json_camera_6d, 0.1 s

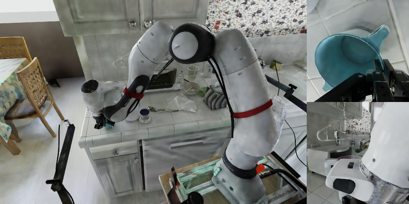R -282 127 910, -9 55 83, -20 80 -56, 4. Camera 925, 0 -78 -63
{"arm": {"position": [-0.282, 0.127, 0.910], "rotation": [0.975, 0.217, -0.038, -0.201, 0.803, -0.561], "gripper": 0.004}}

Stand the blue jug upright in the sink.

{"arm": {"position": [-0.280, 0.126, 0.909], "rotation": [0.975, 0.217, -0.039, -0.201, 0.803, -0.561], "gripper": 0.000}}
